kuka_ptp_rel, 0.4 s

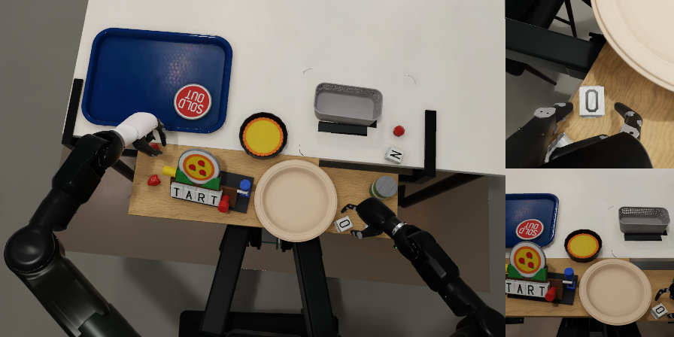R joints -30 -51 53 4 -10 -1 14, 377 -199 -34, -24 44 -87, 88 48 0, 53, tips -1 92 185, 1 157 181, -8 100 123, -30 101 120, -51 110 120. L joints -72 64 -80 20 -15 -3 -29, 498 314 136, -27 -48 -83, 96 -8 -27, 19, tips 12 112 182, 12 147 184, 14 106 127, 37 110 123, 59 116 121. Camera 226 54 1233, 22 2 -98, 9 -100 0

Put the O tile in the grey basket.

R: PTP_REL {A1 0.18, A2 1.06, A3 0.40, A4 2.13, A5 -0.75, A6 -1.19, A7 -0.81}
R: GRIP(58.9)
L: GRIP(25.0)
